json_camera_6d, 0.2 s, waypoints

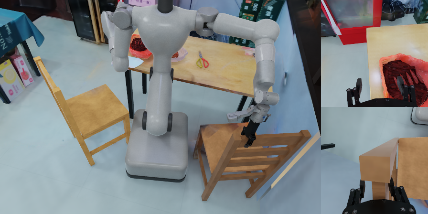R 424 172 1151, -20 83 52, -10 -55 83, 46. L -274 -624 1777, 26 -14 95, 94 25 -22, 71. Camera 1073, 3 -67 -74
{"right": {"position": [0.424, 0.172, 1.151], "rotation": [-0.975, -0.114, -0.190, -0.097, -0.550, 0.830], "gripper": 0.046}, "left": {"position": [-0.274, -0.624, 1.777], "rotation": [0.208, -0.958, -0.195, 0.942, 0.250, -0.224], "gripper": 0.071}}

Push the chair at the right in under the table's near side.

{"right": {"position": [0.429, 0.188, 1.138], "rotation": [-0.974, -0.091, -0.208, -0.129, -0.535, 0.835], "gripper": 0.045}, "left": {"position": [-0.274, -0.624, 1.777], "rotation": [0.208, -0.958, -0.195, 0.942, 0.250, -0.224], "gripper": 0.071}}
